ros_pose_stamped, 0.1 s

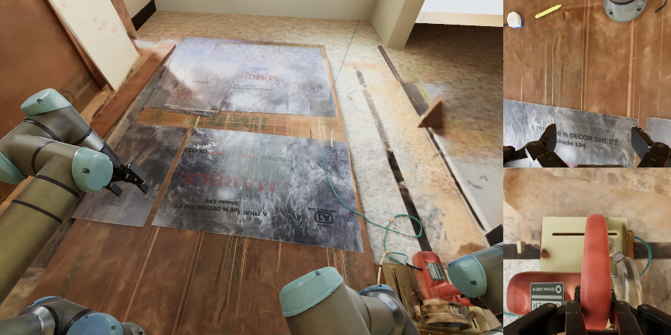R 215 -595 178, 5 -15 -99, -100 2 -5, 30. L 339 381 362, 0 -30 -95, 0 95 -30, 86. Camera -79 13 974, 67 5 -75, 9 -100 2
right_pose: {position: {x: 0.2151, y: -0.5946, z: 0.1776}, orientation: {x: 0.697, y: -0.712, z: 0.070, w: 0.037}}
right_gripper: {position: 0.0296}
left_pose: {position: {x: 0.3395, y: 0.3807, z: 0.3620}, orientation: {x: 0.002, y: -0.988, z: 0.154, w: 0.001}}
left_gripper: {position: 0.0864}

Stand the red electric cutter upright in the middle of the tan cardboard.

right_pose: {position: {x: 0.2128, y: -0.5953, z: 0.1669}, orientation: {x: 0.696, y: -0.713, z: 0.075, w: 0.038}}
right_gripper: {position: 0.0000}
left_pose: {position: {x: 0.3395, y: 0.3806, z: 0.3619}, orientation: {x: 0.002, y: -0.988, z: 0.155, w: 0.001}}
left_gripper: {position: 0.0860}
